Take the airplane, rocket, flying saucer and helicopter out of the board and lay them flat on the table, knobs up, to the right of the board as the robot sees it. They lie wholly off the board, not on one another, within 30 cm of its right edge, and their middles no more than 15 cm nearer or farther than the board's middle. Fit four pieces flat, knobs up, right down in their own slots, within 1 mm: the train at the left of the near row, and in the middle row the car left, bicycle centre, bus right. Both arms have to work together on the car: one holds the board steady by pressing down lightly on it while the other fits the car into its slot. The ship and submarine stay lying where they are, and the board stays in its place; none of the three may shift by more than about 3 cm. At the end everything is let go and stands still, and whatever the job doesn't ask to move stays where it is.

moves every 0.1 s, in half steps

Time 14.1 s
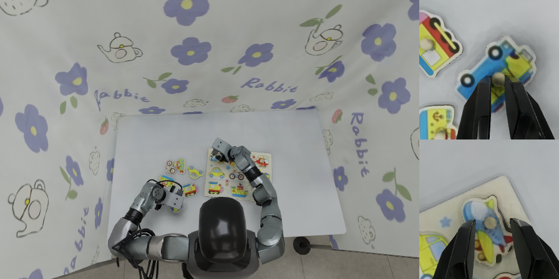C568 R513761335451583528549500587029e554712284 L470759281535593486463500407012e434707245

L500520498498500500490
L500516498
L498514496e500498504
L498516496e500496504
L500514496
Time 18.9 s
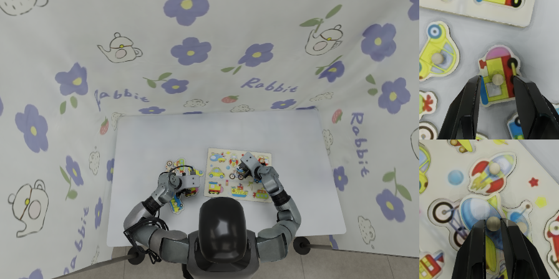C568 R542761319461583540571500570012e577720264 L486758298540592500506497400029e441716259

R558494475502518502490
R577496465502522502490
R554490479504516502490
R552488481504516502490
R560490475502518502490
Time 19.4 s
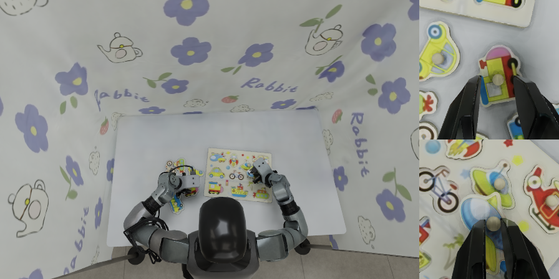C568 R555761313466583545580500560012e582721255 L486758298540592500506498400029e441716259

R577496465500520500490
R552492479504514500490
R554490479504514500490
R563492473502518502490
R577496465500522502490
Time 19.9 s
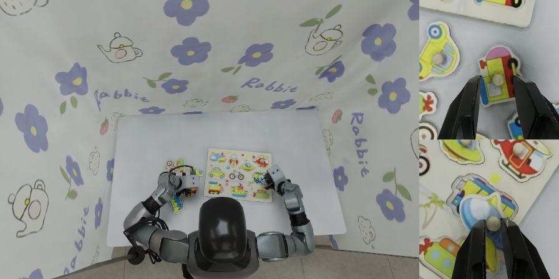C568 R566761307472583548586500551012e585719245 L486758298540592500506498400029e441716259

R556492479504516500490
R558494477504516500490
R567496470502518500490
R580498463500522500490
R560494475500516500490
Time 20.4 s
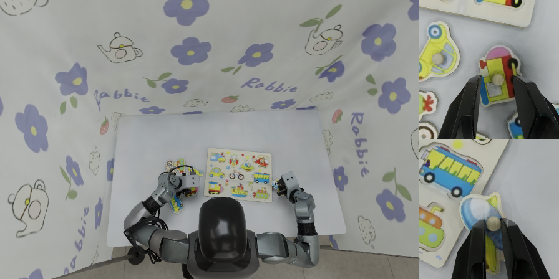C568 R581761301478583552593500538012e586717236 L486758298540592500506498400029e441716259

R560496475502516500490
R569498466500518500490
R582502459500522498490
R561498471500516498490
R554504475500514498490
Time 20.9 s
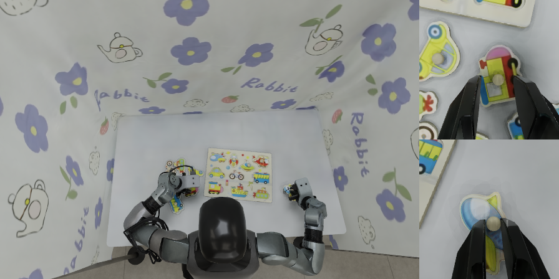C568 R593761296484582555596501527012e587716230 L486758298540592500506498400029e441716259

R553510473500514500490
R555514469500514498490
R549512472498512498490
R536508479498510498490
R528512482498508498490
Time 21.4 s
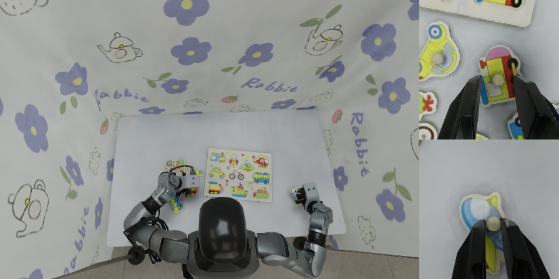C568 R600764292487582556598501521012e586715229 L486758298540592500506498400029e441716259

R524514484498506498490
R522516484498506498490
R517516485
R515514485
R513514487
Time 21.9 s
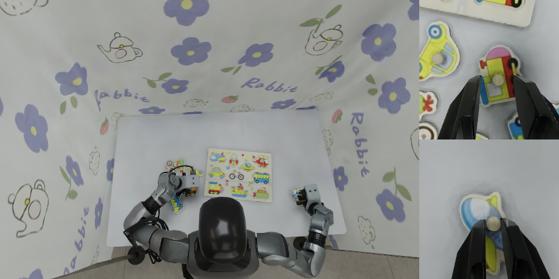C568 R602766292489582556598501519012e586716229 L486758298540592500506498400029e441716259

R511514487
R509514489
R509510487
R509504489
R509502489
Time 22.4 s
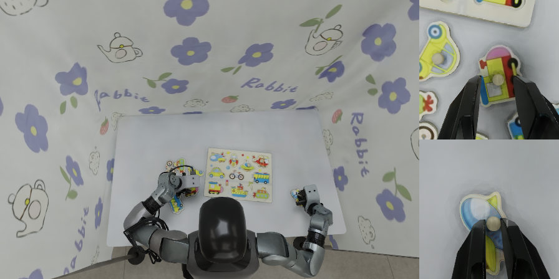C568 R602768292488582557598501519012e585717229 L486758298540592500506498400029e441716259

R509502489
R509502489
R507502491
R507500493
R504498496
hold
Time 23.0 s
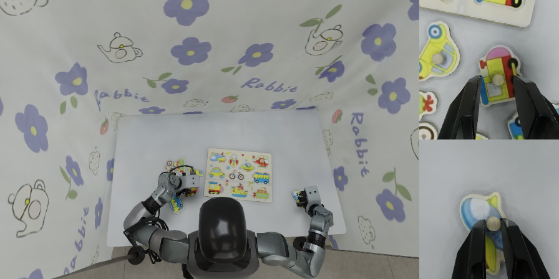C568 R603768290489582556598500518012e585717228 L486758298540592500506498400029e441716259

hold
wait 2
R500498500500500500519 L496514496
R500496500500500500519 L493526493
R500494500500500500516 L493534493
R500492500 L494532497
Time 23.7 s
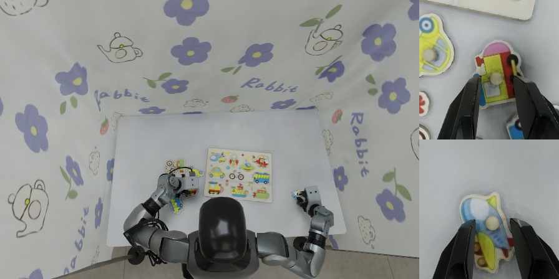C568 R603768290490582556598500518030e586716228 L485762297540592500507497400029e441717258

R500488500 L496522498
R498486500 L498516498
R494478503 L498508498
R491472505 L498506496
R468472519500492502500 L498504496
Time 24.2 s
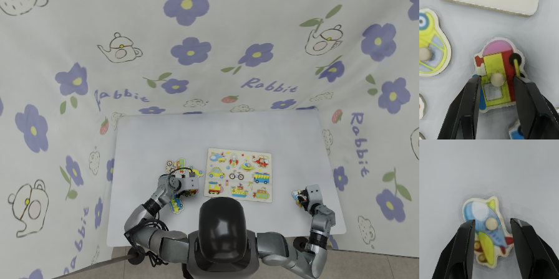C568 R603764291491583556598499518030e586715228 L485764297540592500506498400029e442718257

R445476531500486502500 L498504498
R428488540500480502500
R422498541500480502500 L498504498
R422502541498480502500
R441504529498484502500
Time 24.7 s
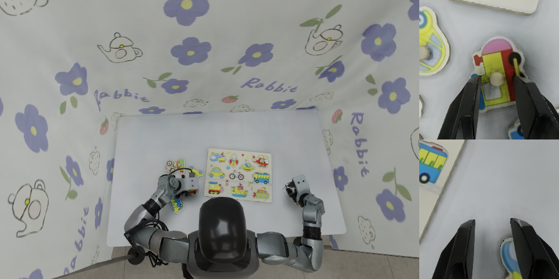C568 R590761299483582555595499530030e587716233 L485765297540592500506498400029e441718257

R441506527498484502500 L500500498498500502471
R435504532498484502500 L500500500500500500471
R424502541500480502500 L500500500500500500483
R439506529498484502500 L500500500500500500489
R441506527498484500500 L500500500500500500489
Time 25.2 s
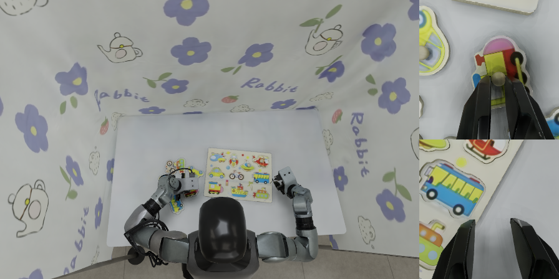C568 R576761306476582552590500543030e586718242 L485765297540592500506498400011e442718257

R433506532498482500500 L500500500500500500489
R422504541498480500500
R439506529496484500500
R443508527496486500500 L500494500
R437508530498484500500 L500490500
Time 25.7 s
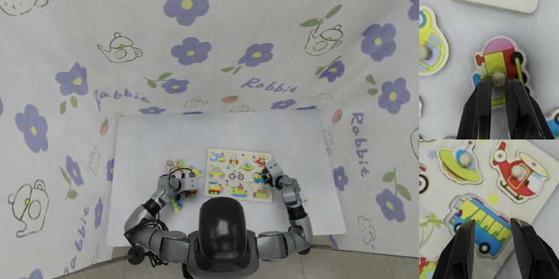C568 R563760314469582548584500554030e584720252 L485765297540592500506497400011e441718257

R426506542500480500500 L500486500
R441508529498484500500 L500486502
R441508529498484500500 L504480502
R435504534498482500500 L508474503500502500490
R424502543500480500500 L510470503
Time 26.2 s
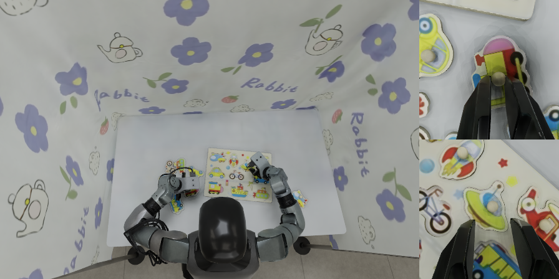C568 R551761321464582544577500563030e579720262 L485762297539592501506498400011e441717258

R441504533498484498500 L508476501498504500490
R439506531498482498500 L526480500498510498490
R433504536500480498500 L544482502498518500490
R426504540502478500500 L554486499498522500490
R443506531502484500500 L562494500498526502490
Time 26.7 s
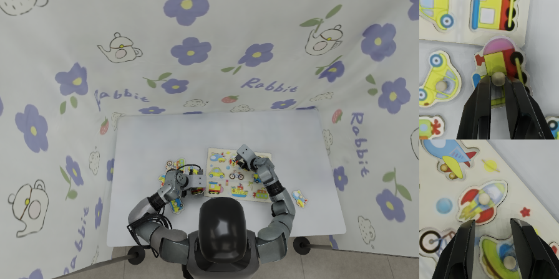C568 R537762329458583538568501573030e571718273 L494757298540591496495498400011e445717265

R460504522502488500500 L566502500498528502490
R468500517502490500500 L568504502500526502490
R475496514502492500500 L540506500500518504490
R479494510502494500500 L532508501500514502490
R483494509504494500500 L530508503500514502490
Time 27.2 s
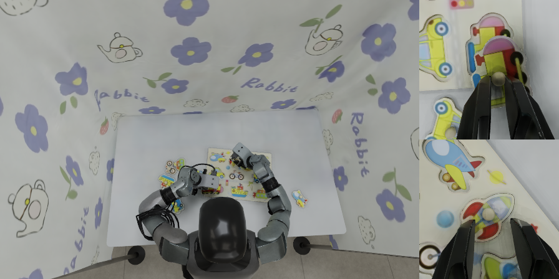C568 R534764330458583536566501575030e568718275 L506758298539591489480497402011e452718272

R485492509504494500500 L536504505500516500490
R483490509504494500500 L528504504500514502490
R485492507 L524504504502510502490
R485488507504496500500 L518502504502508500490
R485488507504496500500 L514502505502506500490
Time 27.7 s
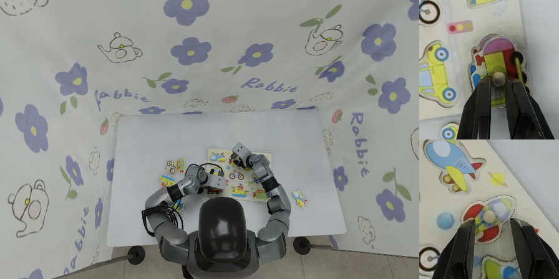C568 R533764331457583535565501576030e568718276 L511759298538592486472497404011e457719275

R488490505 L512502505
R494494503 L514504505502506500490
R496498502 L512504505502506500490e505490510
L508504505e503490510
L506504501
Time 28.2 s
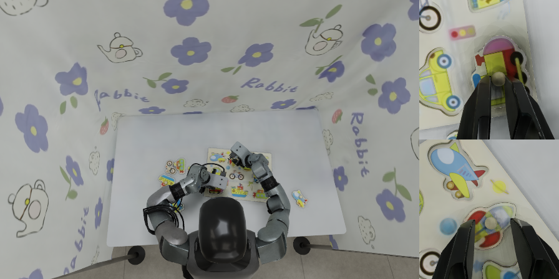C568 R532763331457583536564500577030e567717276 L513761298537592486469497405011e458718276

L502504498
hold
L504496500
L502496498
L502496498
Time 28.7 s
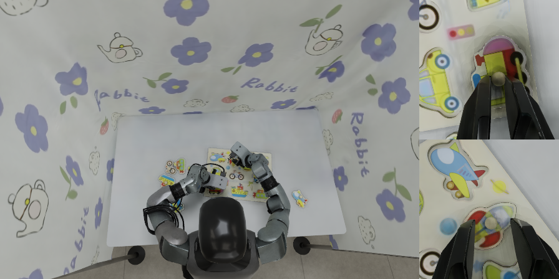C568 R532763331457583536564500577030e567717276 L513761298537592485469497405011e458718276

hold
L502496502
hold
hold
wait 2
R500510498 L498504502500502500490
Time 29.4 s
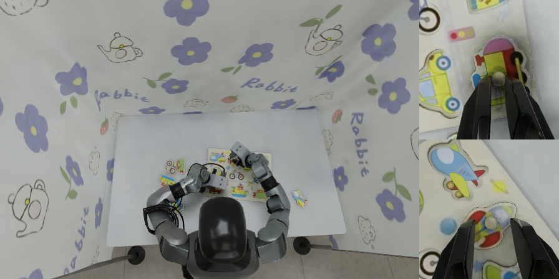C568 R532763331457583536564500577030e567718276 L513761298537592485469497405011e458718277

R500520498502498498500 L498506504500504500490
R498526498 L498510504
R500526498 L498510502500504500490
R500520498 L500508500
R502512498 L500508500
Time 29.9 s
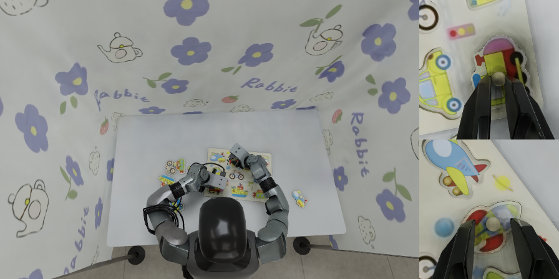C568 R531767331457583536563499577030e566719275 L512762299537592484466497406011e458718277

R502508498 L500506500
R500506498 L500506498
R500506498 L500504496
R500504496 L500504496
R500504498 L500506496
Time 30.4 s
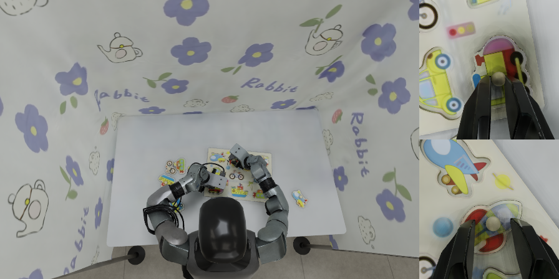C568 R531767331457583536564499577030e566719275 L512762299537592484466497406011e458718277

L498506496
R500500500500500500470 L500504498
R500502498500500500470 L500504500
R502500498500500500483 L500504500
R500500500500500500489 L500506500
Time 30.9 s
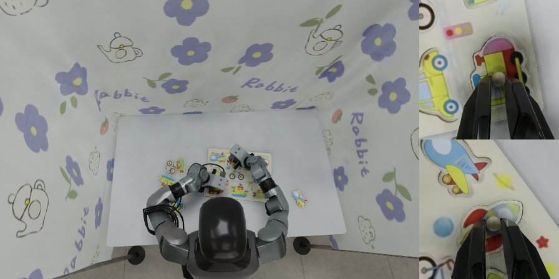C568 R531767331457582536563499577012e566719275 L512763298537591484466497406011e458718276

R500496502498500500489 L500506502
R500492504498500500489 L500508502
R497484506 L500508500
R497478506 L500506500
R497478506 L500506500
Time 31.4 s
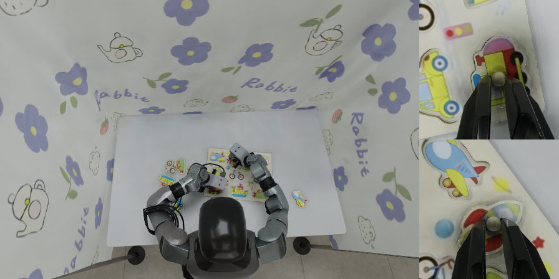C568 R531766332457583536563499577012e566718276 L512763299537591484466497406011e458718276

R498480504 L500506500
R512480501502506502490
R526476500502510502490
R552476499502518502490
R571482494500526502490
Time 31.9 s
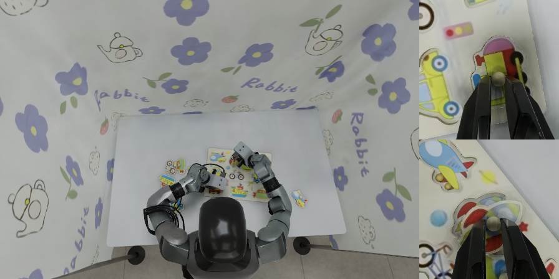C568 R535762332459583538567499574012e569718275 L512764299537592484466498406011e459719276

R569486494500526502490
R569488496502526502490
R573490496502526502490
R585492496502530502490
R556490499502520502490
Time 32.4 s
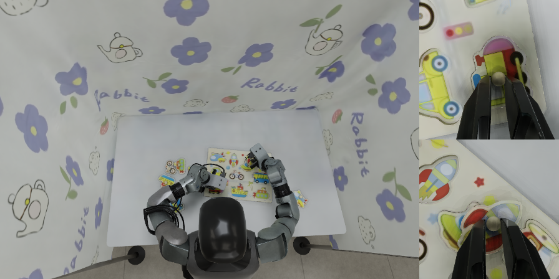C568 R553762330468583546582499558012e576718269 L513764299537592484466498406011e459719276

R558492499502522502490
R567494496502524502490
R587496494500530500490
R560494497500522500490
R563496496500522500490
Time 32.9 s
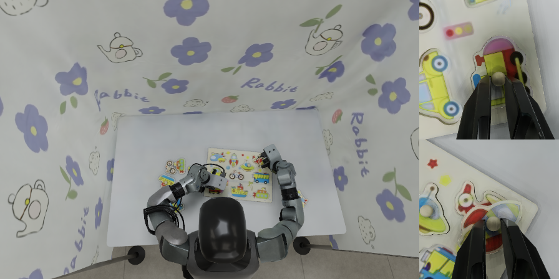C568 R565761330476583550589499545012e579718265 L513764299537592484466498406011e459719276

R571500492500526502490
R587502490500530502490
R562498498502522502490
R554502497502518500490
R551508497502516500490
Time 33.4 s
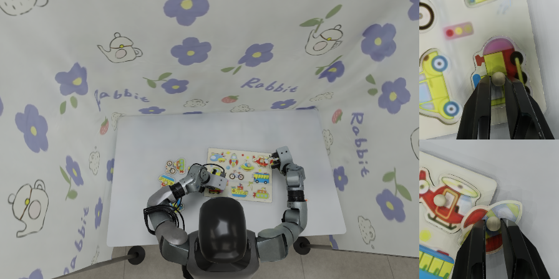C568 R579762328484583553596500529012e581718263 L513764299537592484466498406011e459719276

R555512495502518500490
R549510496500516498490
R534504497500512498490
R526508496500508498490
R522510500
